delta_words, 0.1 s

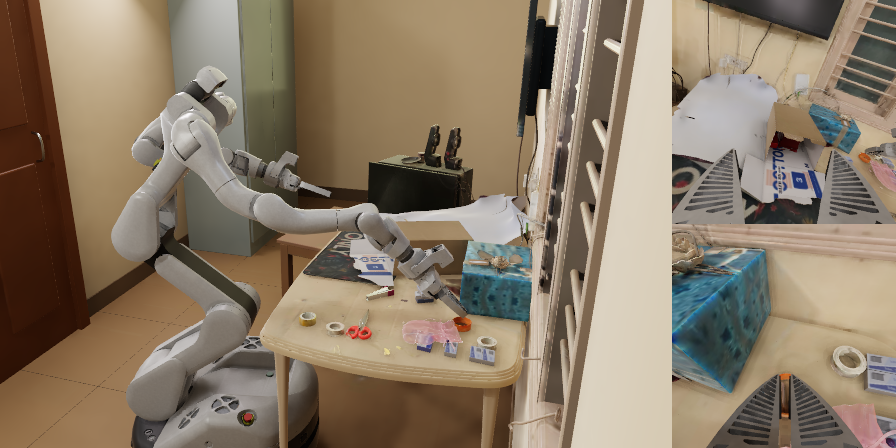R 369 844 1565, 69 72 -4, -6 0 -100, 11. L -28 648 2096, 94 32 -11, -1 -30 -95, 119. Camera 894, 0 34 94, 100 0 0

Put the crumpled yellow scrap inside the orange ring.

R left 41 up 22 near 23 cw 5 tipright 1 open 30 L close 1
